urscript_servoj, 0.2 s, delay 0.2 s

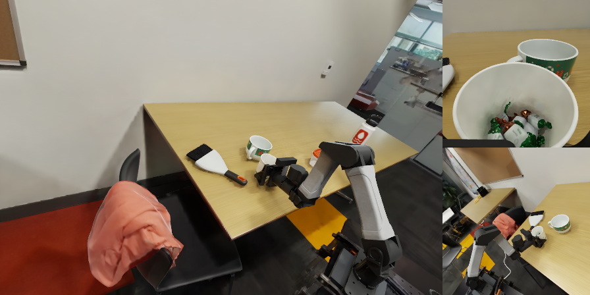R joints -23 144 51 80 -1 0, 197 465 18, 37 90 -24, 92 -38 1, 68. Camera -640 215 645, 71 43 -55, 65 -70 29
servoj([-0.4045, 2.5208, 0.8842, 1.3942, -0.0130, -0.0076])
rq_move(21)

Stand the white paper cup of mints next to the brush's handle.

servoj([-0.4028, 2.5363, 0.8994, 1.3912, -0.0104, -0.0070])
rq_move(30)
